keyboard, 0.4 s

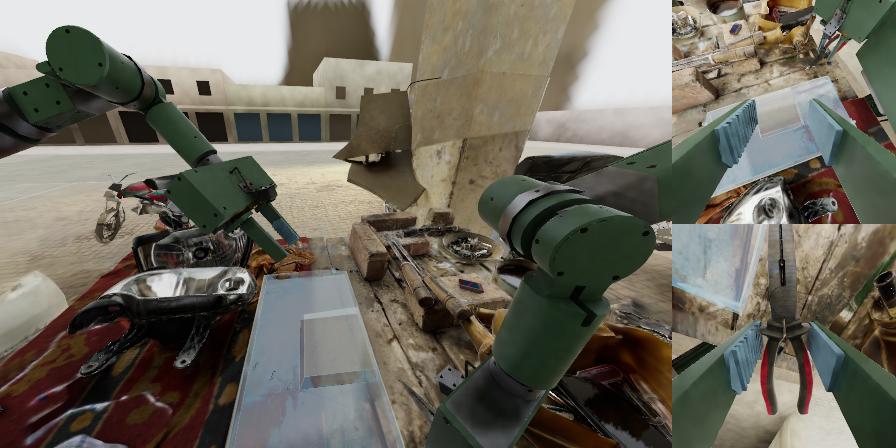R 158 352 120, 0 100 1, 85 -1 53, 40. L -84 179 310, 63 76 -12, -17 -1 -99, 48. Base. Camera 430, 0 42 91, 100 0 0

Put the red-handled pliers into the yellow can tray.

R> r23 s1 x40 L> x1
